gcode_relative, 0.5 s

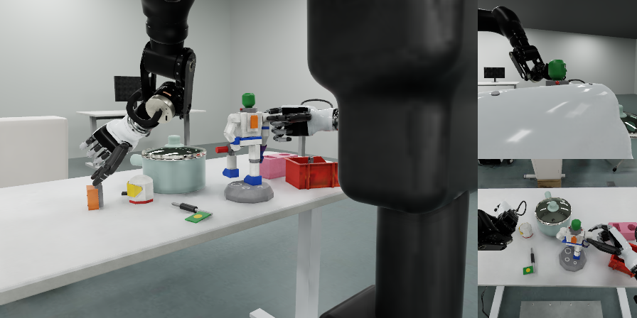R 381 -78 191, 21 92 33, 97 -22 1, 25, tips -67 133 179, -67 174 195, -65 125 142, -84 131 131, -103 137 119. L 541 278 63, 11 42 -90, 97 -26 0, 58, tips 37 102 195, 39 190 208, 45 124 155, 66 127 146, 87 134 139. Camera -271 556 254, 75 -64 -18, -65 -76 0

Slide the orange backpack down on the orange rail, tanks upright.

T1 G91 G1 X0.0 Y0.0 Z0.0 A0.0 B0.0 C0.0 S0.0
T2 G91 G1 X0.1 Y-0.1 Z-10.5 A-0.3 B0.1 C-2.2 S64.1
